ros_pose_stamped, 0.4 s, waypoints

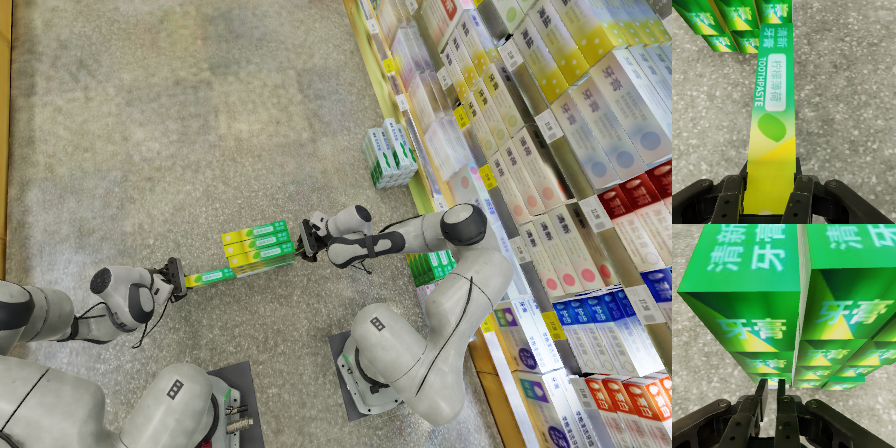R 399 -118 75, -2 62 -78, 100 3 0, 13. L 384 290 64, 3 -36 -93, -100 -4 -1, 38. Camera 101 -24 1317, 28 -21 -94, -26 -96 13
right_pose: {position: {x: 0.3993, y: -0.1178, z: 0.0753}, orientation: {x: -0.659, y: -0.676, z: -0.229, w: 0.235}}
right_gripper: {position: 0.0127}
left_pose: {position: {x: 0.3839, y: 0.2896, z: 0.0636}, orientation: {x: 0.708, y: -0.682, z: 0.138, w: 0.124}}
left_gripper: {position: 0.0379}

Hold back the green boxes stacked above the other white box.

right_pose: {position: {x: 0.3988, y: -0.1128, z: 0.0775}, orientation: {x: -0.658, y: -0.676, z: -0.232, w: 0.239}}
right_gripper: {position: 0.0126}
left_pose: {position: {x: 0.3793, y: 0.2905, z: 0.0585}, orientation: {x: 0.706, y: -0.683, z: 0.136, w: 0.131}}
left_gripper: {position: 0.0000}
